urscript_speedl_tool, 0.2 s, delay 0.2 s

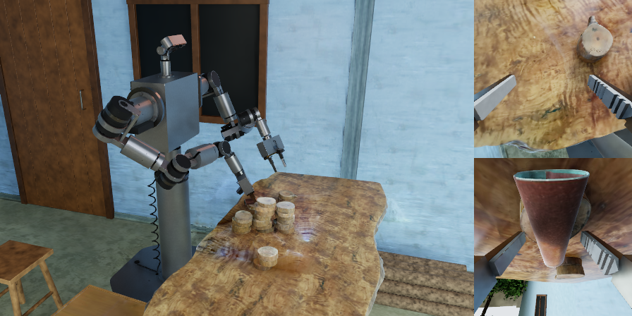R 82 844 1759, 46 88 6, -14 0 99, 60. L 213 763 1961, 40 86 -31, -62 0 -79, 78. Camera 880, 0 34 94, 100 0 0

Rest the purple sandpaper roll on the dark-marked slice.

speedl(in_tool([-0.007, -0.007, -0.096, 0.00, 0.00, 0.00]), a=5) # right
rq_move(57) # right
speedl(in_tool([0.000, 0.000, 0.000, 0.00, 0.00, 0.00]), a=5) # left
rq_move(0) # left
